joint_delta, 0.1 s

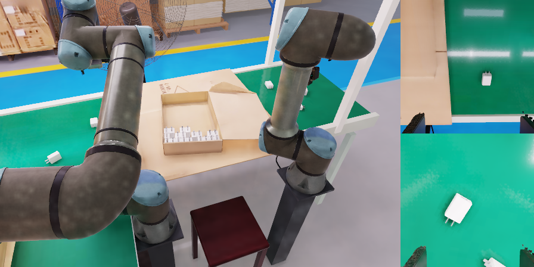R joints 48 -94 120 -128 -95 36, 427 -533 173, 10 -18 -98, 97 23 5, 88. L joints 74 -126 112 -103 -82 -14, 373 377 417, 47 2 -88, -1 100 2, 88. Camera -547 330 906, 70 -24 -67, -32 -95 1

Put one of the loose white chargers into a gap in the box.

R508558517450459632500
